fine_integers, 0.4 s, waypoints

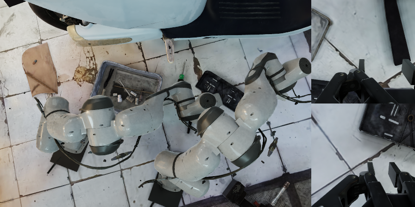R 558 -547 136, -4 18 -98, -7 98 18, 30. L 344 -322 69, 7 -6 -100, 13 99 -5, 64. Camera 118 -171 1338, 13 8 -99, 35 -94 -3
55828,-54660,13594,1108,-30970,-2778,3041,34416,-32221,6893,2010,30584,-867,6398

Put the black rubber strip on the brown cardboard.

55835,-54674,13590,1113,-30953,-2789,3084,31346,-29866,7671,-1032,31100,-294,6394
